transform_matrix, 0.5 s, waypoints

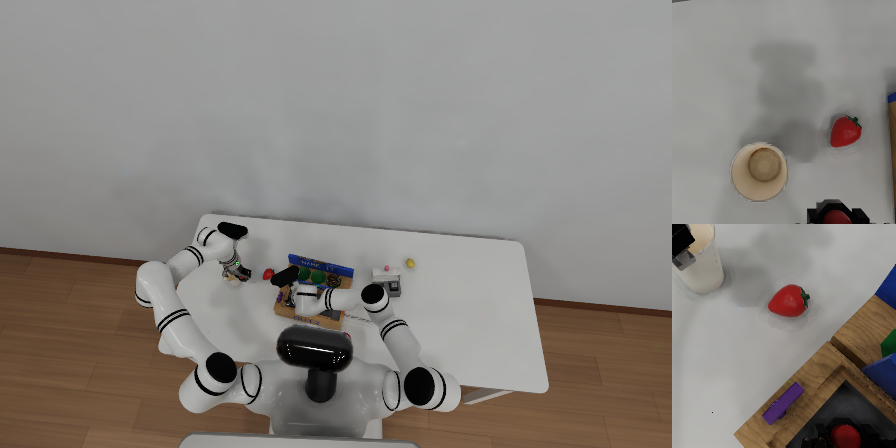R 354 125 74, 32 20 -93, 54 -84 0, 31. L 396 313 163, 11 -2 -99, -21 -98 0, 32. Camera -112 -28 1396, 51 1 -86, 4 -100 1
right matrix: 0.779 0.541 0.318 0.354 0.502 -0.841 0.201 0.125 0.376 0.003 -0.927 0.074; gripper: 0.031
left matrix: 0.972 -0.208 0.107 0.396 -0.207 -0.978 -0.025 0.313 0.109 0.002 -0.994 0.163; gripper: 0.032

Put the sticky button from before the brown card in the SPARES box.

right matrix: 0.779 0.541 0.318 0.356 0.502 -0.841 0.201 0.124 0.376 0.003 -0.927 0.082; gripper: 0.023
left matrix: 0.972 -0.208 0.107 0.396 -0.207 -0.978 -0.025 0.313 0.110 0.002 -0.994 0.162; gripper: 0.021
